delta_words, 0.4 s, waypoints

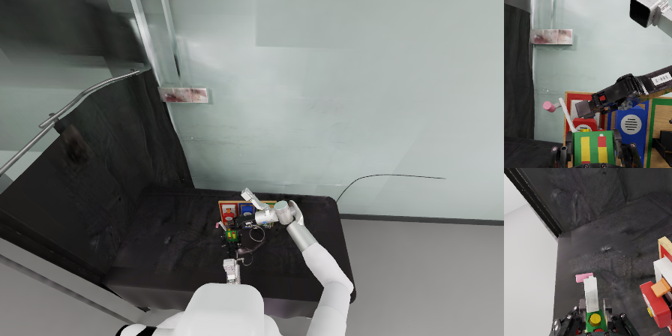R -92 941 519, -92 40 1, 17 36 92, 22. L -85 979 496, -9 -28 95, 99 -10 6, 52. Camera 1186, 1 74 68, 100 -1 0

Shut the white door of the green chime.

R right 1 up 2 away 1 tipaway 0 L tipaway 0 close 16
